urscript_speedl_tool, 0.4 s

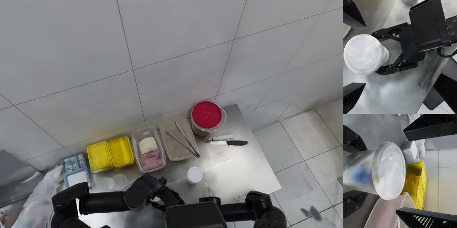R -86 1321 180, -84 34 43, 46 0 89, 69. L -71 1238 171, 0 100 -1, -65 -1 -76, 103. Camera 1370, 1 89 45, 100 -1 0

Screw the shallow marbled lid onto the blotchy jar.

speedl(in_tool([-0.001, 0.000, -0.002, 0.00, -0.01, -0.01]), a=5) # right
rq_move(130) # right
speedl(in_tool([0.000, 0.001, 0.001, 0.00, 0.00, 0.00]), a=5) # left
rq_move(1) # left
